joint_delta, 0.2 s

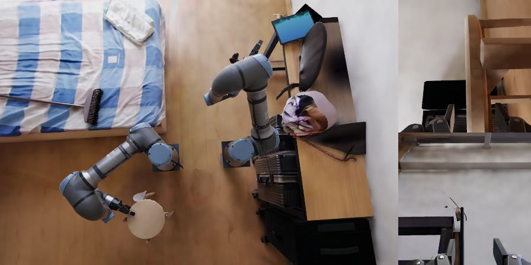R joints -70 -133 -128 81 35 269, 597 -364 738, 82 -57 0, 0 1 100, 48. L joints 38 -171 -84 -106 156 -91, -344 464 301, -47 -88 1, 1 -1 -100, 50. Camera -112 16 2006, 17 -1 -99, -5 -100 0

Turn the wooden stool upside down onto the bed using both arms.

L502506492513502508459
